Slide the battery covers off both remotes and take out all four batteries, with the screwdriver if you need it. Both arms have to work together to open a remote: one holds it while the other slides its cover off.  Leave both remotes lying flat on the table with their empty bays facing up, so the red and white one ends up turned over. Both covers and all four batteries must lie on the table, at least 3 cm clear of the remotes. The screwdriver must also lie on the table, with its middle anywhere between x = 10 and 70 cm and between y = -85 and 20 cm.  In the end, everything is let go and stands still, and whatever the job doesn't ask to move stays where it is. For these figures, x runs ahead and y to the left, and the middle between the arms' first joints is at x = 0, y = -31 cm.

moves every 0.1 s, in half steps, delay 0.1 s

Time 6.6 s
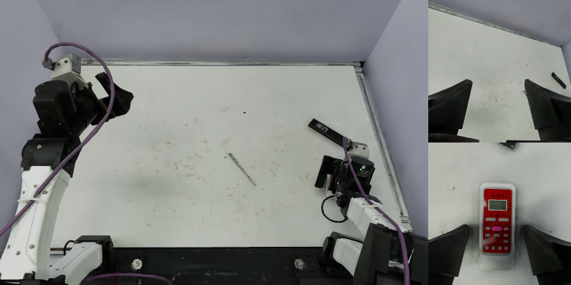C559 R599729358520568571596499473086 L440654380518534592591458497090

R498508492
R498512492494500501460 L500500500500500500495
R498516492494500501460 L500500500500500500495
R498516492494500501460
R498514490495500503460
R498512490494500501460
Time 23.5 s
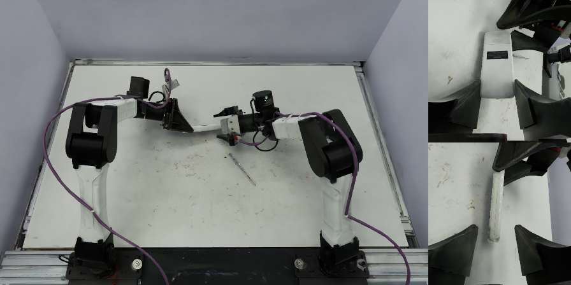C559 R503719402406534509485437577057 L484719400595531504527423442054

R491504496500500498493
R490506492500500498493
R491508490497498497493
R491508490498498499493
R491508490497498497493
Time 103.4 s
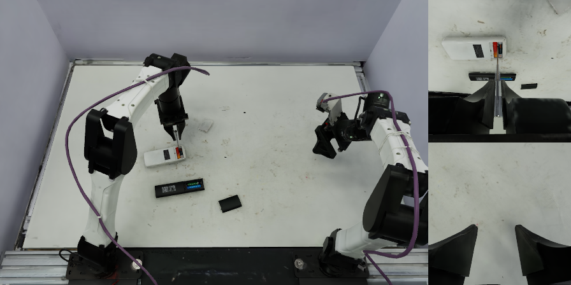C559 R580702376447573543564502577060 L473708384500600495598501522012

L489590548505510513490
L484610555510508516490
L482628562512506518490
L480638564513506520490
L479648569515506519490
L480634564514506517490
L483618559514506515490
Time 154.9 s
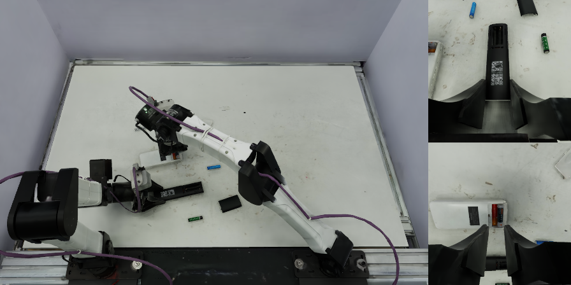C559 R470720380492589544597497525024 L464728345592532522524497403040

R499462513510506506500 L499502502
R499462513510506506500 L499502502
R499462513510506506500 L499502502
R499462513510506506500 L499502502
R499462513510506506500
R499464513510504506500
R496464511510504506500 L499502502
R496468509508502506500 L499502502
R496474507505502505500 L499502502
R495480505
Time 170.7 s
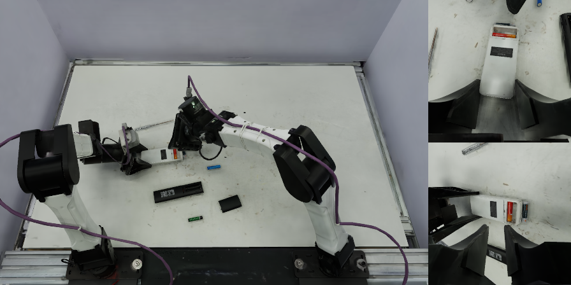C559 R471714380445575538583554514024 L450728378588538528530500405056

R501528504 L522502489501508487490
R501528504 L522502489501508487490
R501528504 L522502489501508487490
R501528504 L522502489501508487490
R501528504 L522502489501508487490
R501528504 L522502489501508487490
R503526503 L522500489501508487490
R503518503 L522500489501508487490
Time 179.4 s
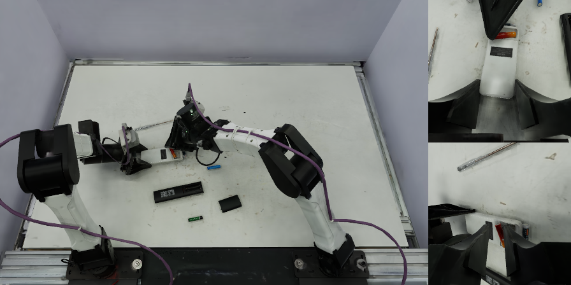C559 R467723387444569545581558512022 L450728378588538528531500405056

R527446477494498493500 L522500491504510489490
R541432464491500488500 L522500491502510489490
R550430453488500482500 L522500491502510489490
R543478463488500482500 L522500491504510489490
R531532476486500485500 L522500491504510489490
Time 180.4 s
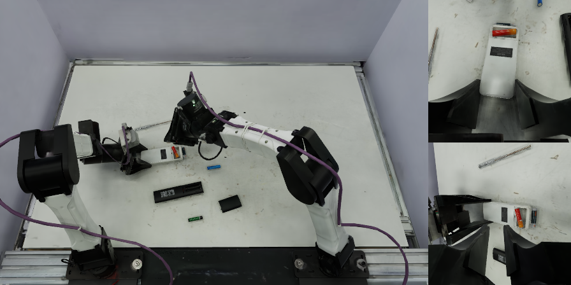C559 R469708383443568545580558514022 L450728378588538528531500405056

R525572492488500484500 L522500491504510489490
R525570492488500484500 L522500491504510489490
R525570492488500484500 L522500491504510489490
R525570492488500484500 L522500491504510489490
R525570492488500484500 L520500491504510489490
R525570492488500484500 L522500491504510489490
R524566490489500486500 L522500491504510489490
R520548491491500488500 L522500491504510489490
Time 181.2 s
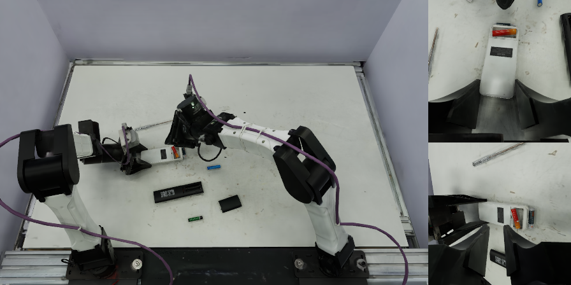C559 R470714382445572543582556512022 L450728378588538528531500405056

R515524492494500493500 L520500491504510489490
R508504500 L522500491504510489490
R508498500 L522500491504510489490
R508498500 L522500491504510489490
R508498500 L522500491504510489490
R508498500 L520500491504510489490
R508498500 L520500491504510489490
R508500500 L522500491504510489490
R506498501 L522500491504510489490
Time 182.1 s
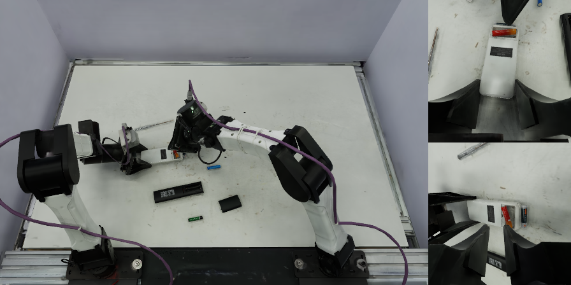C559 R471718381447574541583554511022 L450728378588538528531500405056

R506498501 L522500491504510489490
R506498501 L520500491504510489490
R505496503 L520500491504510489490
R505496503 L522500491504510489490
R505496503 L522500491504510489490
R499502504500484500500 L522500491504510489490
R492506508502468500500 L522500491504510489490
R488512509502462500500 L520500491504510489490
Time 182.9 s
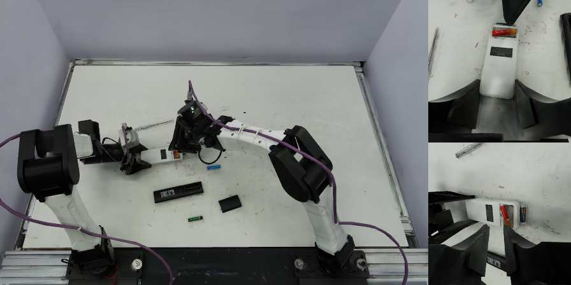C559 R471719381446575538583553514022 L450728378588538528531500405056

R482514512502462500500 L522500491504510489490
R483510506502472501500 L522500491504510489490
R484504504503480503500 L522500491504510489490
R489502505503488503500 L522500491504510489490
R488504509503494505500 L520500491504510489490
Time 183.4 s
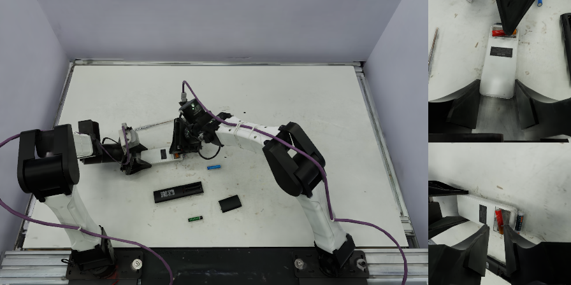C559 R470723381442576529582552525022 L450728378588538528531500405056

R488508511503496505500 L520500491504508489490
R489510515503498505500 L522500491504510489490
R489512515503498505500 L520500491504510489490
R491514514503498505500 L522502489501510487490
R491516514503498505500 L522500489501510487490
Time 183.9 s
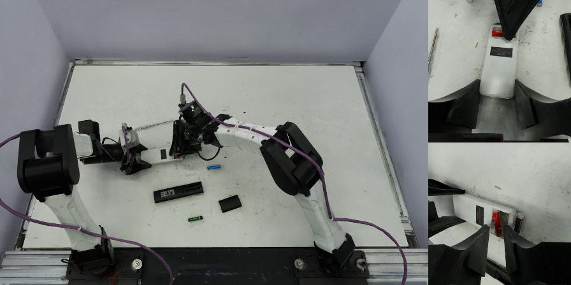C559 R470727382442576528581552526022 L450728378588538528531500405056

R491518514503498505500 L522500491504510489490
R495514512 L522500491504510489490
R496514511 L522500491504510489490
R499514506 L520500491504510489490
R499514506 L522500491504510489490
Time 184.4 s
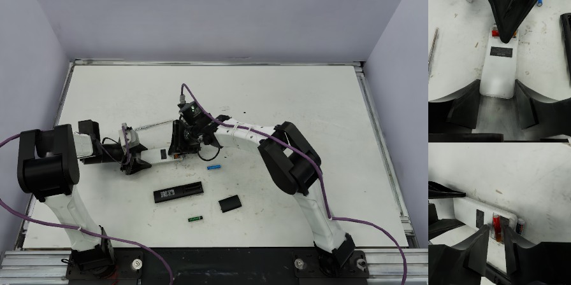C559 R469727382440575529580554527022 L450728378588538528531500405056

R501514506 L520500491504508489490
R501514504 L519500491502508489490
R501514504 L519500491502508489490
R501514504 L520502489502508489490
R501514504 L519500491502508489490
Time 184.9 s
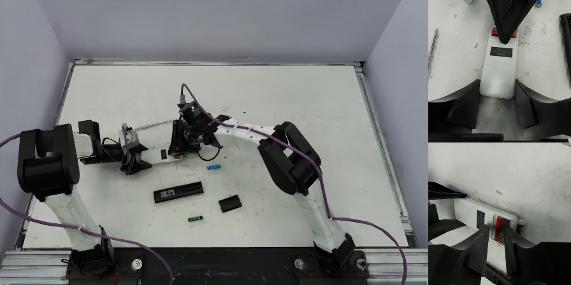C559 R469727383440575529580554527022 L450728378589537528530500405056

R501514504 L519500491502508489490
R501514504 L520502489502508489490
R502514501 L519500491502508489490
R504514501 L519500491502508491490
R504514499 L520500491502508489490
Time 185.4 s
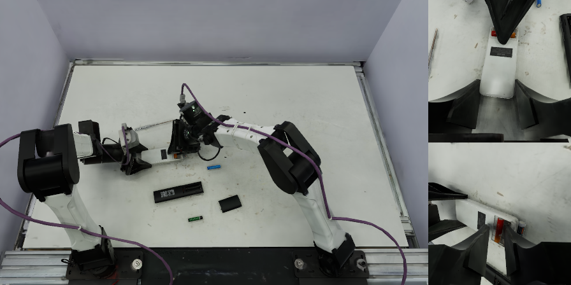C559 R468727383439574529579555528022 L450728378589537528530500405056

R504514499 L519500491502508489490
R504514499 L519500491502508491490
R504514499 L519500491502508489490
R504512499 L519500491502508491490
R504512499 L519500491502508491490
R504512499 L519500491502508491490
R504512499 L519500491502508491490
R504512499 L519500491502508491490
R534560478489502480479 L519500491502508491490
R564608456479502462479 L519500491502508491490
R558600457479502464484 L519500491502508491490
R555594462481504465491 L519500491502508491490
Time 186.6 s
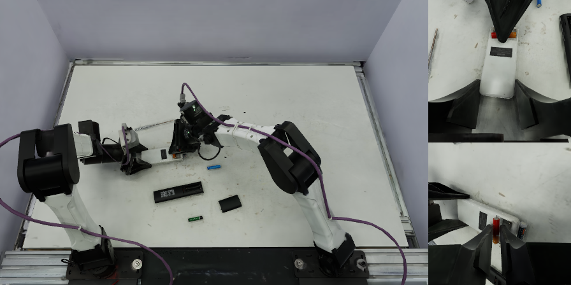C559 R468726383437573528578556528010 L450728378589537528530500405056

R549586466484504469491 L519500491502508491490
R544578471485504471491 L519500491502508489490
R546580468485504471491 L519500491502508491490
R546580468485504471491 L519500491502508489490
R546580468485504471491 L519500491502508489490
R546580468485504471491 L519500491502508491490
R546580468485504471491 L519500491502508491490
R546580468485504471491 L519500491502508491490
R546580468484504469492 L519500491502508491490
R546580468485504471492 L519500491502508491490
R532552478489502478492 L519500491502508491490
R520524487495502487492 L519500491502508491490
R511496493498502490492 L519500491502508489490
R503468497501502494492 L519500491502508491490
R505442497501502494491 L519500491502508491490
R505418497501502494492 L519500491502508491490
R519394502505502485492 L519500491502508491490
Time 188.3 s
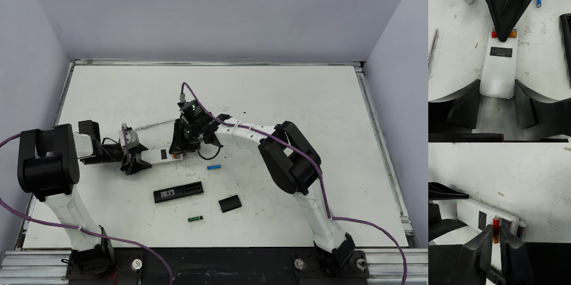C559 R469726383439574528579555528009 L450728378589537528530500405056

R525368510510502481492 L519500491502508491490
R551382525522500464492 L519500491502508491490
R579408530529500448492 L519500491502508491490
R608442532533498432492 L519500491502508491490
R623462532535500422492 L519500491502508491490
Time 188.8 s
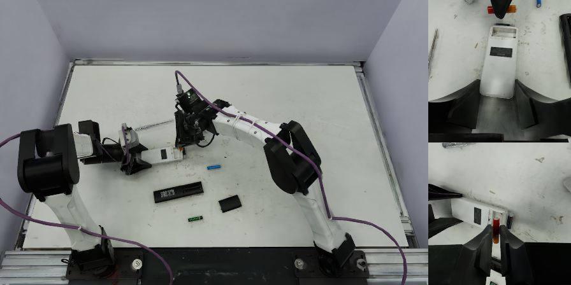C559 R478720387459585533590532531009 L450728378589537528530500405056

R603482529530500435492 L519500491502508491490
R580500526525500449492 L519500491502508491490
R549514517517500469492 L519500491502508491490
R527524508512500483492 L519500491502508491490
R513526503508502490492 L519500491502508491490
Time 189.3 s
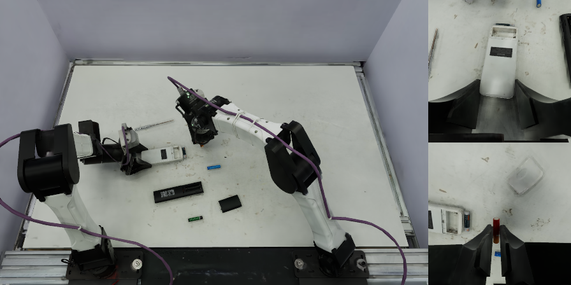C559 R491723390483589542594501535009 L450728378589537528530500405056

R499516506508502498492 L519500491502508491490
R493504512509502504492 L519500491502508491490
R490498511509502504492 L519500491502508491490
R490496509509502504492 L519500491502508491490
R495500503507502502492 L519500491502508491490
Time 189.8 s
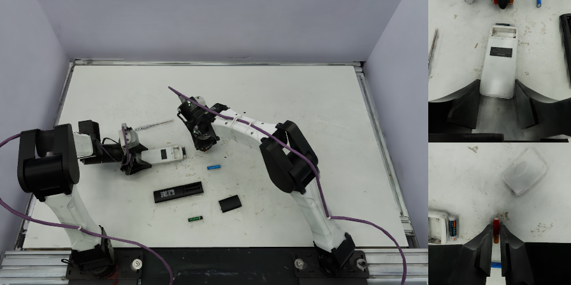C559 R492730391486589543594498535009 L450728378589537528530500405056

L519500491502508491490
R499502496 L519500491502508491490
R501502494 L519500491502508491490
R501502494 L519500491502508491490
R502502491 L519500491502508491490
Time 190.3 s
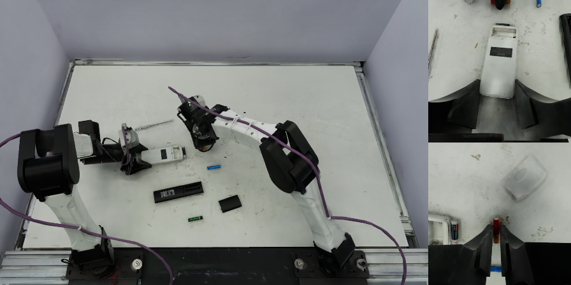C559 R492729392484588545594498535009 L450728378589537528530500405056

R502502491 L519500491502508491490
R502502491 L519500491502508491490
R502502491 L519500491502508491490
R502502491 L508494492502508491490
R502502491 L498486492502508491490
R502502491 L481476490502508491490
R502502491 L467464491502506489490
R502502491 L451462493504504489490
R502502491 L448460496505504488490
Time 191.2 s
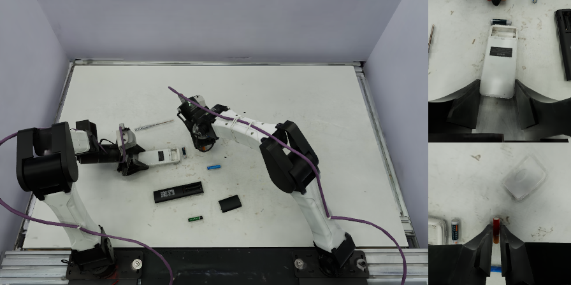C559 R492729392484588545594498535009 L447728376589539525528498404056

R502502491 L452468497511506487490
R502502491 L458474496513506485490
R502502491 L471482499513504485490
R502502491 L480488503513502485490
R502502491 L493494506511500487490
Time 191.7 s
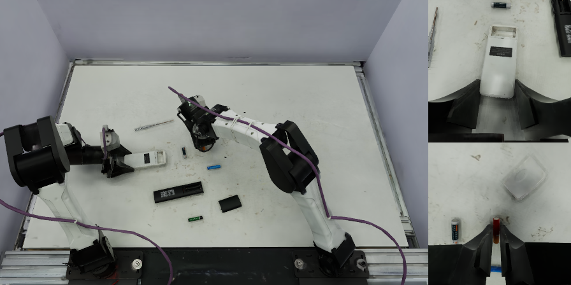C559 R492729392484588545594498535009 L436728373590538523526497403056

R502502491 L498502509510500489490
R502502491 L498504511508498492490
R502502491 L498508511506498492490
R502502491 L498508511504498493490
R502502491 L498508511505498495490
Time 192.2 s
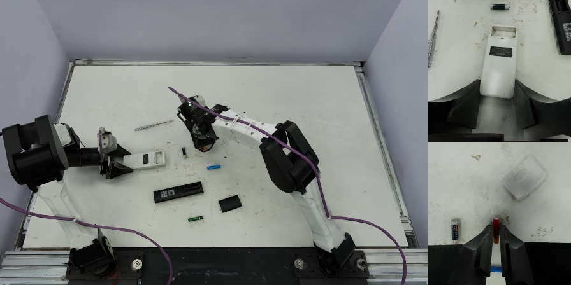C559 R492729392484588545594498535009 L436728373591535524526498403056

R502502491 L498506511505498497490
R502502491 L499506513
R502502491 L499506513505500497490
R502502491 L499506513
R502502491 L498506511
R502502491 L498506511
R502502491500502498518 L498506511505500497528
R502502491500502498518 L498506511505500497528
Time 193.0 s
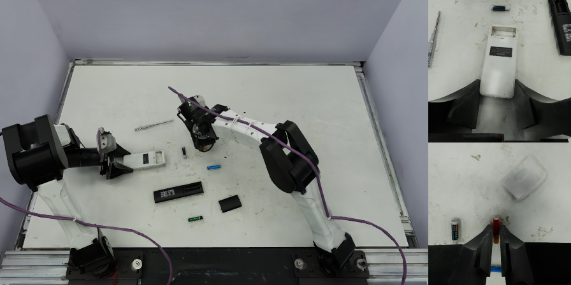C559 R492729392484588545594498535009 L436728373591534524526498403056

R502502491500502498516 L499506513505500497527
R505502488 L497508515506500499500
R507502488 L495508515506498501500
R507502488 L495508515506498501500
R507502488 L495508515506498499500
R508474490 L495508515
R508446490 L495508515
R510404489 L497492513504498501500
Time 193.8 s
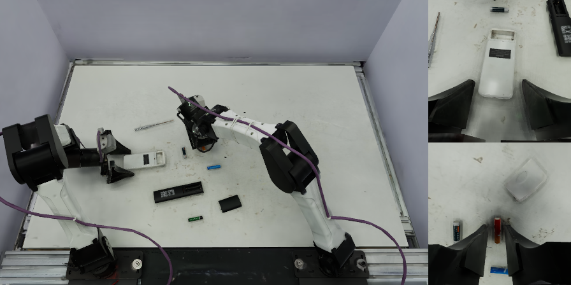C559 R491729392484587546594499535025 L437728373591533524526497403082

R512364491 L497478513505498503500
R524346482510486508500 L496454511503496505500
R542350467520470516500 L498430509502496508500
R570368442526454523500 L500408508502494508500
R567366445535444535500 L506388509505492503500
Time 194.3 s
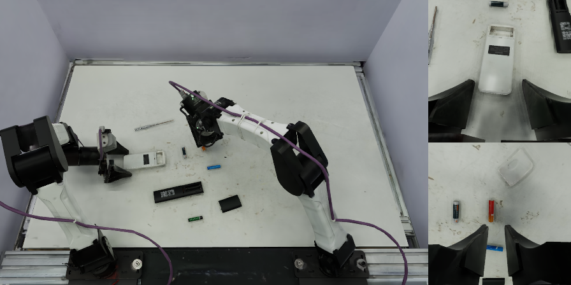C559 R500718384483589542590496544025 L434725372588541523526497403082

R551368457543438543500 L511380510502490501500
R540376462546434547500 L514380509502488501500
R536382461546430547500 L515380513502488501500
R536388454546428545500 L514376517505486503500
R528396461541436542500 L515388519507488502500
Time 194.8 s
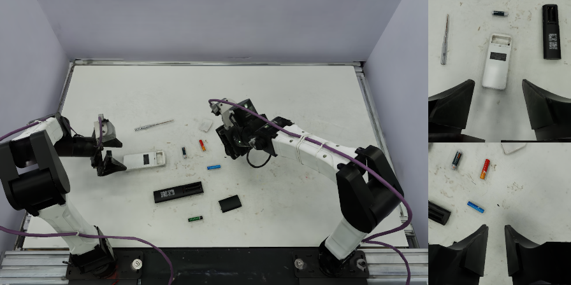C559 R516707374456578545573502569025 L434712371583550525531497405082

R514404464537442536500 L517400519506490501500
R492420477529458528500 L518424516507494494500
R482438484519470520500 L516442517508496490500
R477450489514480515500 L516452515509498487500
R482456494511488512500 L516454517511500487500
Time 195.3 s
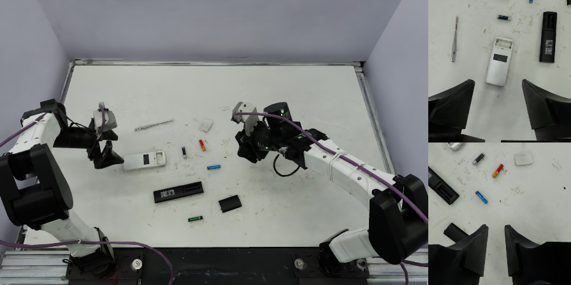C559 R521700369436565541554501584025 L434703372578556528536496407082

R485456497509492512500 L516454517513500487500
R487458497509494512500 L517452519516502488500
R487458497507496513500 L517452521518502488500
R487458497507496511500 L517452521518502488500
R489458496507496511500 L517452521518502488500
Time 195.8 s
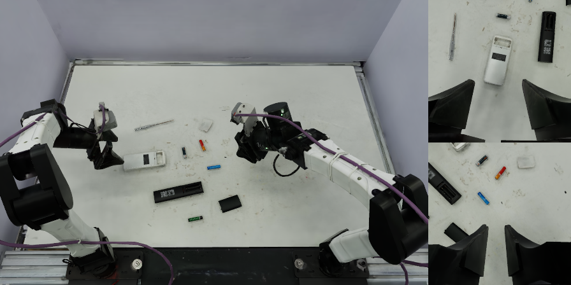C559 R521699369434564540552500586025 L434704371577557527537495407082

R489458496507496511500 L517452521518502488500
R489460496507496511500 L517452521518502488500
R489458496507496511500 L517452521518502488500
R489460496507496511500 L517452521520502487500
R489458496507496511500 L517452521520502487500
R489458496507496511500 L517452521520502487500
R489460496507496511500 L517452521520502487500
R489460496507496511500 L517450521520502487500
R489460496507496511500 L518450523520502487500
R489458496507496511500 L517452521518502488500
R489460496507496511500 L517454521517502486500
R489460498507496511500 L519456520517502486500
R491462498506498509500 L519458520517502486500
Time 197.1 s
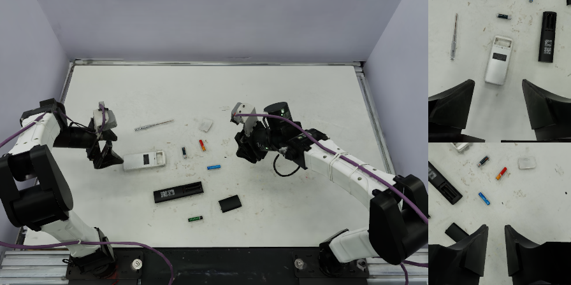C559 R520699369434564539551501586025 L434703371577557528537495407082

R492462500508498508500 L519458518515502486500
R492462500508498508500 L519458518517502486500
R492462500508498508500 L519458518517502486500
R492462500508498508500 L519458518517502486500
R492464500508498508500 L519458520517502486500
R492464500508498508500 L519458520517502486500
R492466500506498509500 L519458518515502486500
R492474500504498507500 L519462518515502486500
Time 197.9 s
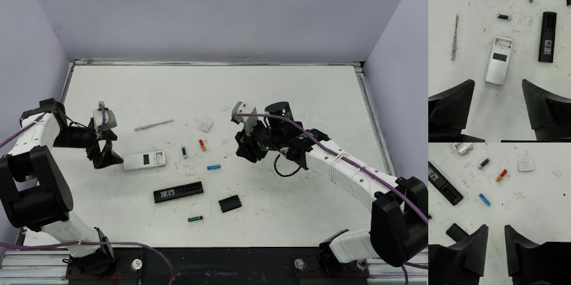C559 R520697369433562540551500586025 L434702371577557528537496407082

R494478499503498505500 L517462519515502486500
R494478501503500505500 L519464518513502485500
R494478501503500505500 L519464518513502485500
R494478501503500505500 L519464518513502485500
R494478501503500505500 L518466516513502485500
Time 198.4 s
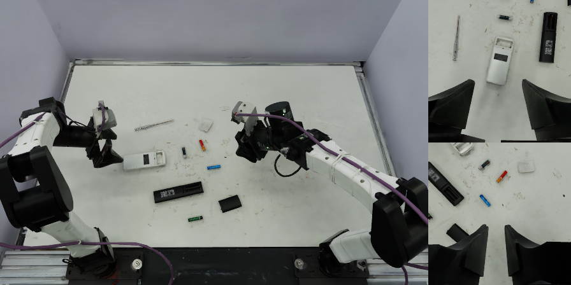C559 R520697369432562540551500586025 L433702372577557529537497407082

done
